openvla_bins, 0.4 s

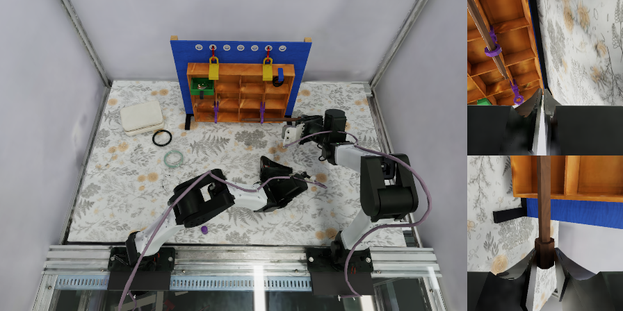R 248 -126 1067, -50 -42 76, 0 -87 -49, 20. L 112 14 1047, 6 -65 76, -11 75 65, 4. Camera 981, 0 -50 -87

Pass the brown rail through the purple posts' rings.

120 128 128 128 128 128 24 128 128 128 128 128 128 9
